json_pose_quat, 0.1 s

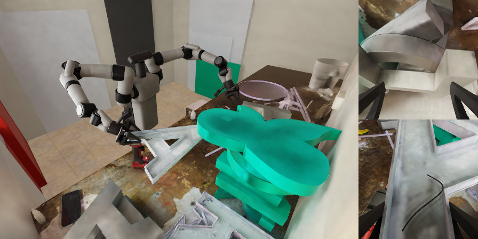R 295 -350 293, 64 58 -51, 69 -72 4, 68. L 544 237 292, 58 0 -82, -15 98 -11, 78. Camera 793 -752 804, -47 68 -56, 83 56 0
{"right": {"position": [0.295, -0.350, 0.293], "rotation": [0.166, -0.802, -0.333, -0.466], "gripper": 0.068}, "left": {"position": [0.544, 0.237, 0.292], "rotation": [0.303, -0.088, 0.949, -0.029], "gripper": 0.078}}

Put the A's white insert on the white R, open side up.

{"right": {"position": [0.299, -0.388, 0.286], "rotation": [0.139, -0.823, -0.269, -0.480], "gripper": 0.027}, "left": {"position": [0.557, 0.255, 0.291], "rotation": [0.287, -0.071, 0.955, -0.015]}}
